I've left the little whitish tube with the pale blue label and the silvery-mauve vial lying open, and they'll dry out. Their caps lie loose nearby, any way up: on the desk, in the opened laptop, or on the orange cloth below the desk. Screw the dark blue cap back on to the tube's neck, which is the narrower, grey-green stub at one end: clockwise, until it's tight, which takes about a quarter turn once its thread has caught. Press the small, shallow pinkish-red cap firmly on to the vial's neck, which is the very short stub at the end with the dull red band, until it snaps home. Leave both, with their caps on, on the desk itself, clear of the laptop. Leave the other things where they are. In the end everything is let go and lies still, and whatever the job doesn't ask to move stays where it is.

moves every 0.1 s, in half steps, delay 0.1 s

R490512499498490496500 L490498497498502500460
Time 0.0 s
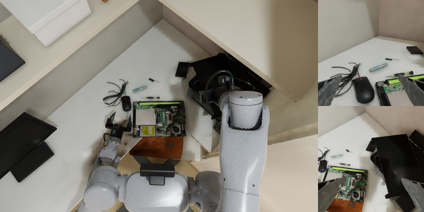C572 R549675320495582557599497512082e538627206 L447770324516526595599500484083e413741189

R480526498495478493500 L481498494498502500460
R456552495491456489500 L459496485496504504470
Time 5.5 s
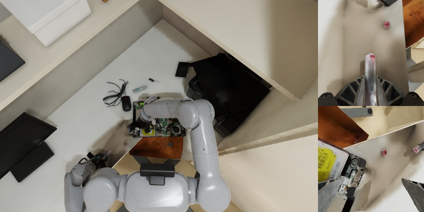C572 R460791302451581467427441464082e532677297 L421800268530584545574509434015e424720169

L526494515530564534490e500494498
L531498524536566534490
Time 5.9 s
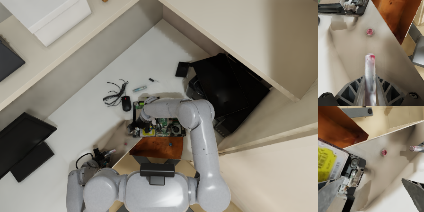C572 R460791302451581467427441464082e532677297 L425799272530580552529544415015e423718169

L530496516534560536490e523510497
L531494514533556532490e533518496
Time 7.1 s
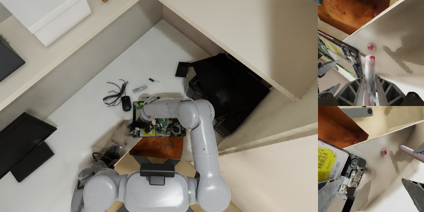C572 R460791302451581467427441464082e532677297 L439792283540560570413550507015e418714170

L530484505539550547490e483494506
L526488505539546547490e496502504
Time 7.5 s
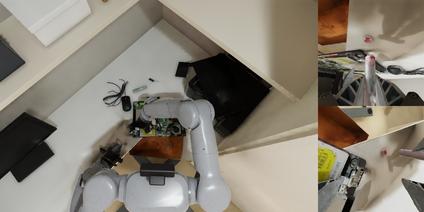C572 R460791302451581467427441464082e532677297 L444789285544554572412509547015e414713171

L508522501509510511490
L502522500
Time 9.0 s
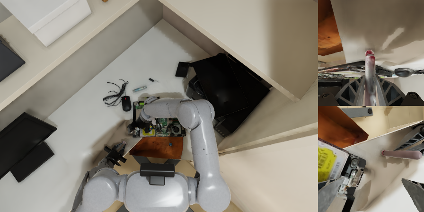C572 R460791301451581467427441464082e532677297 L448797286545553572415500553015e409718176

L500516500e476500517
L498518498e472494519
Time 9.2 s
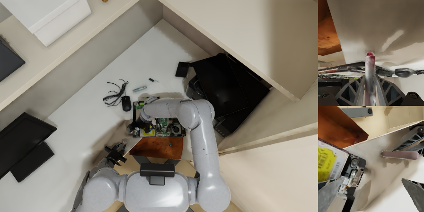C572 R460791301451581467427441464082e532677297 L448798287545551573415499553015e409719177

L499518492496502504490
L499512492
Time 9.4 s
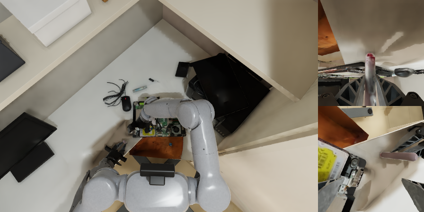C572 R460791301451581467427441464082e532677297 L448798288545551573415499553015e406719178

L499510492
L497498490e481480508
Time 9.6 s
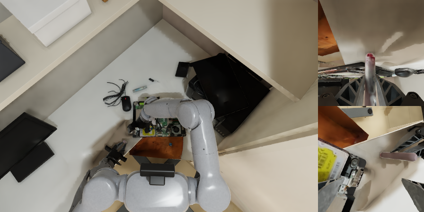C572 R460791301451581467427441464082e532677297 L448798288545551573415499553015e405718179

L497486490e477472505
L501482492
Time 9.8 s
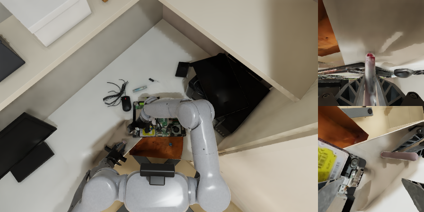C572 R460791301451581467427441464082e532677297 L448798287545553572415499553015e404717179

L502480498
L500490498
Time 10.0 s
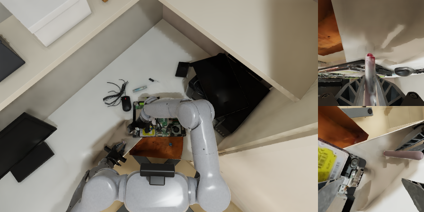C572 R460791301451581467427441464082e532677297 L448796287545553572415499553015e403714179

hold
hold
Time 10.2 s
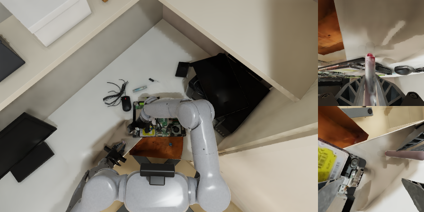C572 R460791301451581467427441464082e532677297 L448795287545553572415499553015e403714179

hold
R509498495498506502460 L500488500498500498490
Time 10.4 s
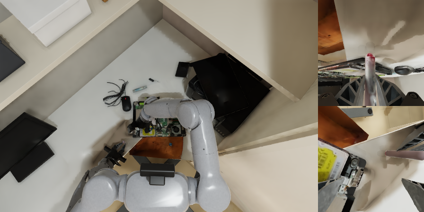C572 R460791301451581467427441464082e532677297 L448795286545553572415499553015e403714179

R515498490495510505460 L500478500
R536498482493520507471 L499470506491496489490
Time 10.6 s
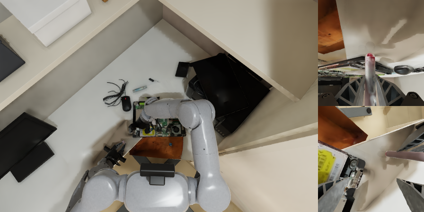C572 R461791300449580467428440466058e533677297 L448793287545553572415500553015e403713179

R553500478493530509490 L499468508482490480490
R570502470496536504500 L496478518474482467490
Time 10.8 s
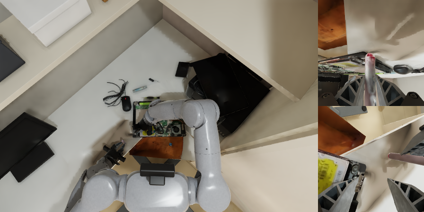C572 R464791299444577470427437473040e538676297 L448791287546554570414508550015e402711178

R578502469498538500500e550462490 L495492526463474451490e522544499
R582504469503536492500e534458486 L490500533460466447490e530564500
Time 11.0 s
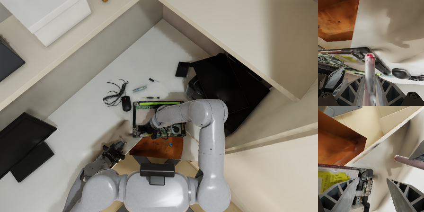C572 R471791296439576478425435484039e544673297 L448789288549556567413528541015e403713179

R584510474508534483500 L485502541458460447490
R580510473511530477500 L486506537457460451490
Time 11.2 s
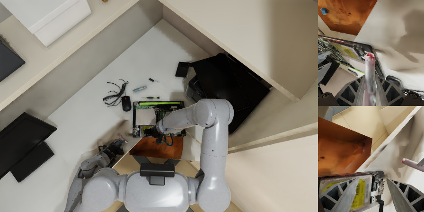C572 R479792293440579488421439492039e547669295 L447790291552556564417551522015e406719179

R575512475509528473500 L486504537461458455490
R569512480509524471500 L486502533464460462490
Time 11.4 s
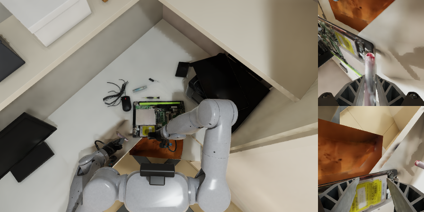C572 R487794291446584498416446499039e548666294 L446791294553558562426568500015e410726180

R567512482507522471500 L487502529467462468490
R563514481506520468500 L487500527469464472490e506528519
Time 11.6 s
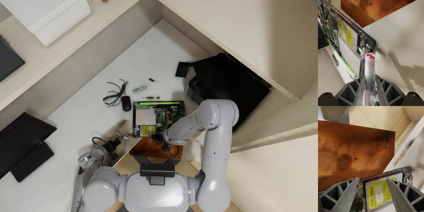C572 R494795290456590506411456506039e548664293 L444792297552560561438575479015e414732181

R558514483506518466500 L489500525471464472490e481514522
R552512486506516466500 L489508521467466476490
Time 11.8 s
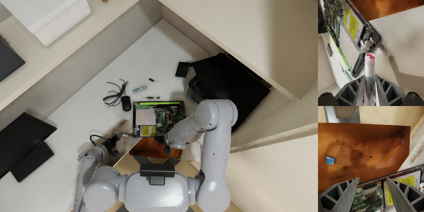C572 R501797289468594511407467512039e546663293 L443792299549561562451578462015e415736183

R552514486504518466500 L489508523463462474490
R548518487502516468500 L485504526457456471490
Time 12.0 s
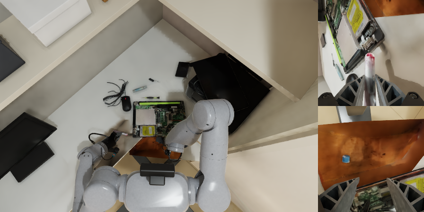C572 R507798288481597515404478519039e543663293 L441793301547565559465576445015e414738185

R544522485500514470500e453516503 L483506526453452470490
R533540494501512478500e456536511 L483506528451450472490
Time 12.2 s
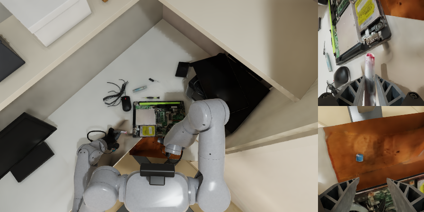C572 R512800287494598516404490525039e539664293 L440794303544571555485567427015e413741190

R524558499500508484500 L482506530449450472490
R518574498497506490500 L480502532451450472490
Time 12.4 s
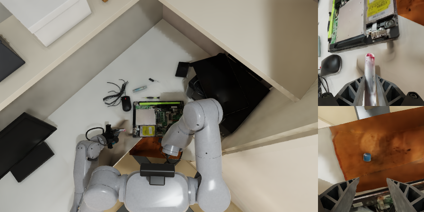C572 R515805287501598517404496529039e535668294 L438795305542577549507551414015e413746196

R510582499 L478502532451450472490e467520577
R506564499 L481508528457456475490e458504570
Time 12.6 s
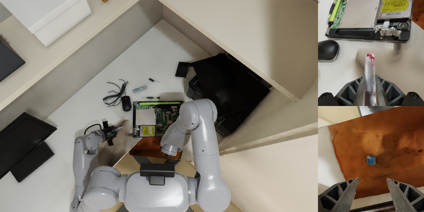C572 R516812287504598517405499530039e532675296 L436796307542581541530531410015e411749204

R504544496 L477518524460462481490
R502522498 L484530516471472487490
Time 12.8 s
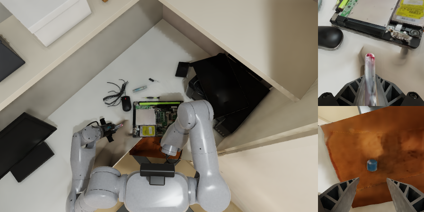C572 R516818287504599516405499530039e531681298 L434797309543583535546513412015e407750210

R502508498 L490536513483484490490e481494526
L498540504491492495490e479488512
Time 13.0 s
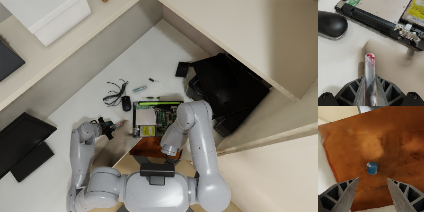C572 R516820287504599516405499530039e531683298 L432801311544584531554503416015e406750214

L494540499
L502524498
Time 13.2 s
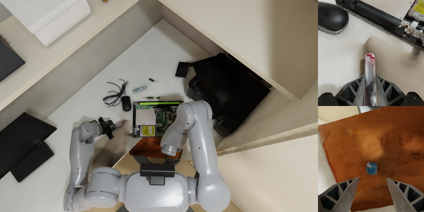C572 R516820287504599516405499530039e531683298 L432805311544585530556500417015e404749215

L502512500
L500504502502500500524
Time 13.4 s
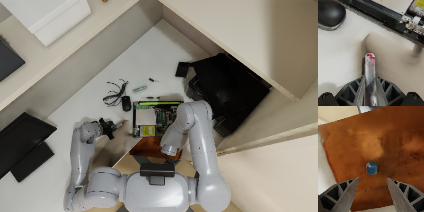C572 R516820287504599516405499530039e531683298 L432807311544585529556500417015e404750215

L500502500500500500524e486490500
L500490500500500500518e480484500
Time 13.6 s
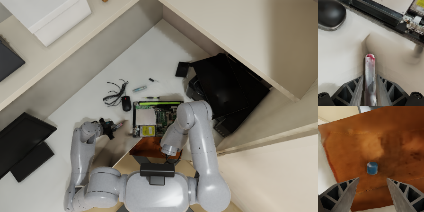C572 R516820287505599516405499530039e531683298 L432807311544584530556500417028e404749215

L498478498
L504458515500502500500
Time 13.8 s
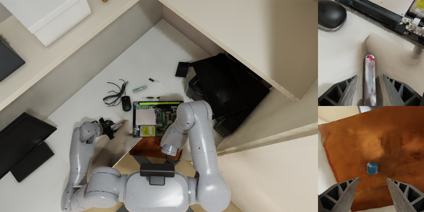C572 R516820287505599516405499530039e531683298 L432805311544585530556500417038e402748216

L510446531500504498500
L523448565502506496500
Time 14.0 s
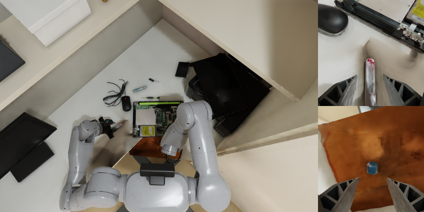C572 R517820287505599516405499530039e531683298 L433801313545584529555499417038e400747218

L532456588503508494500e473488595
L538466605503510494500e479484614
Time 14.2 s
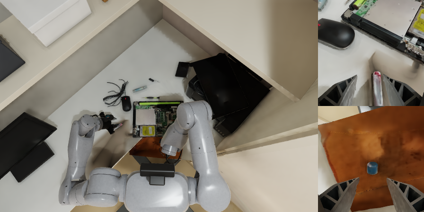C572 R517820287505599516405499530039e531683298 L436796320548583528553498415038e399747226

L535476611502510498500
L545482614502510498500
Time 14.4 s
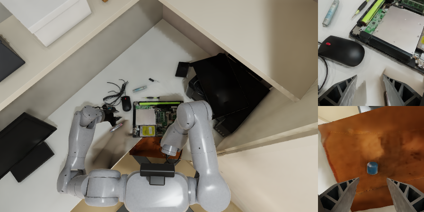C572 R517820287505599516405499530039e531683298 L440793330550582526550497413038e397746237

L551484617502510498500
L557490613500510500500e538478625
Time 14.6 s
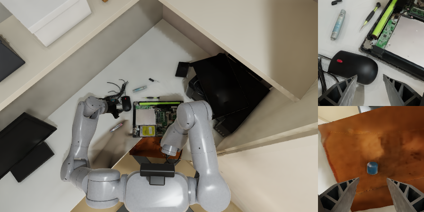C572 R517820287505599516405499530039e531683298 L444792341551582525547497412038e400745250

L559494612500510502500e546468622
L558504605501510508500
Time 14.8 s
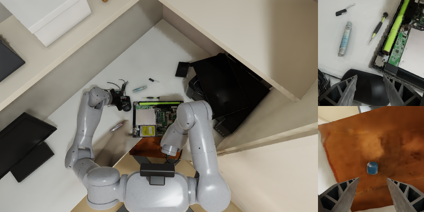C572 R517820287505599516405499530039e531683298 L450792353552582523544497410038e404743262

L565512602499510508500
L564516588499510508500
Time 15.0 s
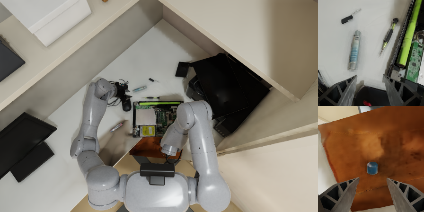C572 R517820287505599516405499530039e531683298 L455793363550584521541498409038e411740274

L558516575499506508500
L541512549499504506500
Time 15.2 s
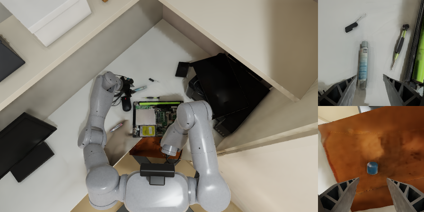C572 R517820287505599516405499530039e531683298 L461796372548586519538499407038e420736283

L527508529499504506500
L510504515
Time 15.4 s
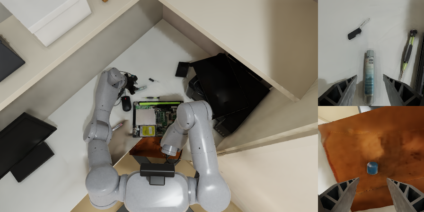C572 R517820287505599516405499530039e531683298 L465797376547587518536500407038e426733288

L507498505
hold
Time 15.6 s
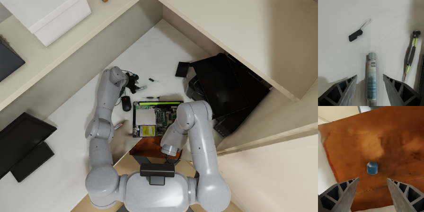C572 R517820287505599516405499530039e531683298 L466797377546587517536500407038e428732290

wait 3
R500508500 L500508500
R500514500 L502516498
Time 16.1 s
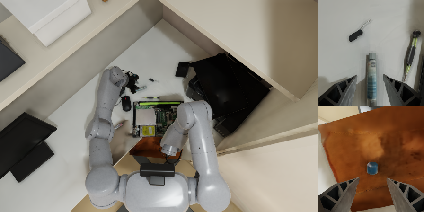C572 R517820287505599516405500530039e531683298 L466797377546587518536500407038e428732290

R500526498500498498500 L508530497
R500536498 L511540495
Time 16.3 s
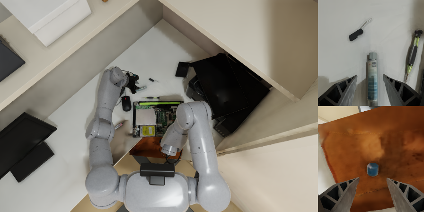C572 R517822287505599516405500530039e530685298 L466799377546587518536501407038e428732290

R500538498 L511542495
R500536500 L510540497
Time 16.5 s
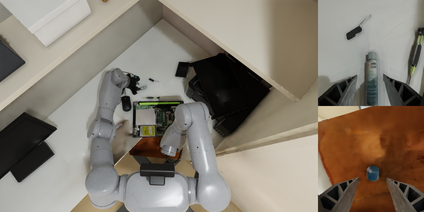C572 R517826287506598516404500530039e529689298 L467803377546587518536501407038e430733290

R500524500 L508526499
R498516498 L506514501
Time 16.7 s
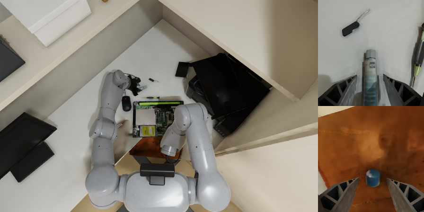C572 R517829288506598517404501530039e529692298 L468807377546587518536500407038e432733291

R498508498500500502461 L502506502500502498462
R498504498500500502461 L502502500500502500462
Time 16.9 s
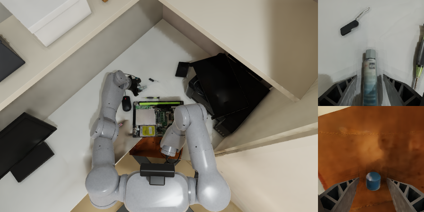C572 R517830288505598517404500529031e529693298 L468808377546587518536500407030e433732291

R500500500500500500477 L500500500500500500478
R500500500500500500482 L502500498500500500486
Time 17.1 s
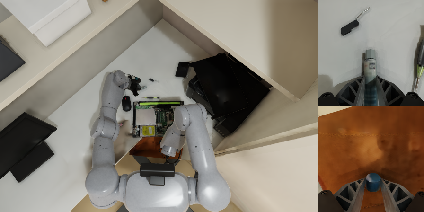C572 R517830287505598517404500529019e529693298 L468808377546587518535500406014e434732292

R500488498500500500482 L498490498500500500487
R500474498500500500482 L494476497500500500487
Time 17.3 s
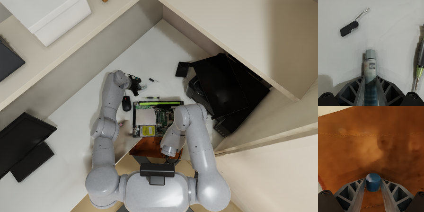C572 R517830287505599516404500529019e529693298 L469808377546587518535500406014e433732291

R498448498 L491458487502508498490
R496428498 L495448475504514496490
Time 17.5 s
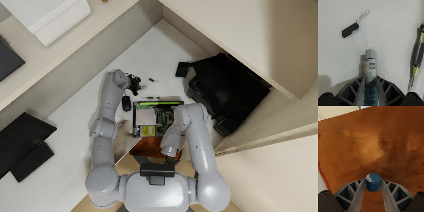C572 R517827286505599516404500529019e529690298 L468804376546587517534500406014e431733290

R496412498 L499450458508526497490
R496404500 L507456440511540493490
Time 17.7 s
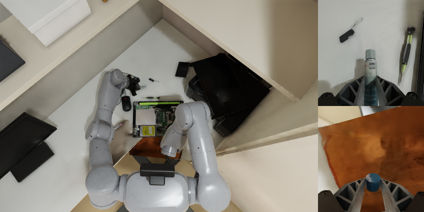C572 R517819286505599516404500529019e530683298 L468799373549586515527502404014e426734288

R487408507499492508490 L513468425515548490490
R480416514496484514490 L513474419520552488490e437508456
